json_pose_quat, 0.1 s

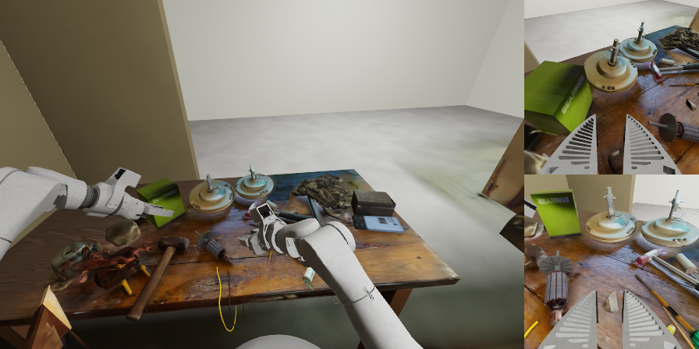R 418 83 47, 65 45 -61, 56 -83 -1, 42. L 470 370 132, 61 -35 -71, -50 -87 0, 47. Base. Camera -119 24 595, 87 0 -49, -3 -100 -4
{"right": {"position": [0.418, 0.083, 0.047], "rotation": [0.135, -0.856, -0.263, -0.423], "gripper": 0.042}, "left": {"position": [0.470, 0.370, 0.132], "rotation": [0.099, 0.892, -0.240, 0.369], "gripper": 0.047}, "base": [0.000, 0.000, 0.000]}

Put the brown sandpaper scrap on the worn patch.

{"right": {"position": [0.420, 0.081, 0.045], "rotation": [0.129, -0.858, -0.259, -0.424], "gripper": 0.044}, "left": {"position": [0.470, 0.370, 0.131]}}
